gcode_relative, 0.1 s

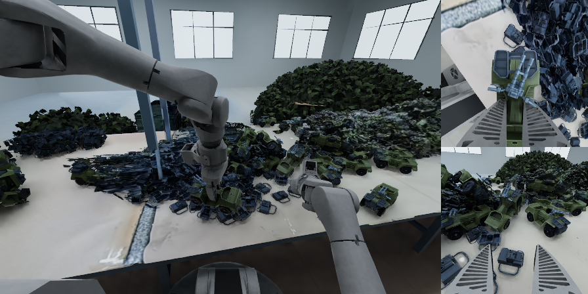R 406 -340 96, 81 -30 -51, -32 -95 5, 86. L 247 43 166, 23 -4 -97, 91 -35 23, 29. Base. Camera -241 26 605, 89 0 -46, 0 -100 0

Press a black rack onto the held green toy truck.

T1 G91 G1 X0.9 Y-1.3 Z-2.5 A0.3 B0.4 C-1.4 S87.3
T2 G91 G1 X0.1 Y1.6 Z0.0 A0.0 B0.0 C0.0 S0.0
